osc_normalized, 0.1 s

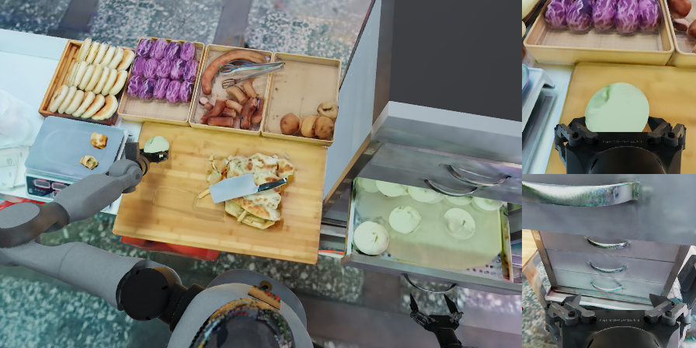R 305 -459 165, 75 31 -58, 39 -92 1, 102. L 410 622 35, 60 23 -77, 36 -93 0, 92. Camera 95 13 1254, 31 14 -94, 42 -91 0

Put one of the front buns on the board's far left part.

[0.000, 0.000, 0.000, 0.000, 0.000, 0.000, -1.00, -0.002, 0.001, -0.001, 0.000, 0.000, 0.000, -1.00]
